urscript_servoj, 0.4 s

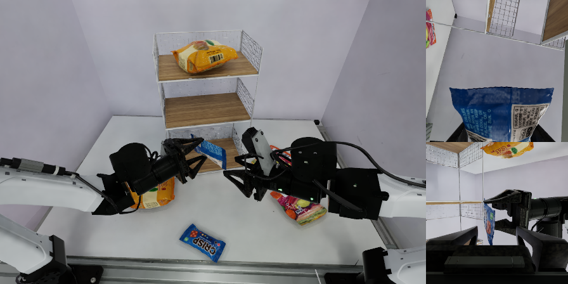R joints 68 67 49 2 10 3, 176 -41 287, 51 81 -27, -84 54 2, 54. L joints -57 81 36 50 -4 -102, 250 42 273, 61 -79 6, 13 17 98, 56. Camera -165 7 668, 75 1 -66, 2 -100 1
servoj([1.1899, 1.1662, 0.8566, 0.0364, 0.1823, 0.0596]) # right
rq_move(111) # right
servoj([-0.9883, 1.4140, 0.6205, 0.8650, -0.0773, -1.7851]) # left
rq_move(105) # left

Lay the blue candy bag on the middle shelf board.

servoj([1.1590, 1.2916, 0.9110, 0.1505, 0.1763, 0.0448]) # right
rq_move(109) # right
servoj([-0.9880, 1.4133, 0.6213, 0.8605, -0.0768, -1.7787]) # left
rq_move(133) # left
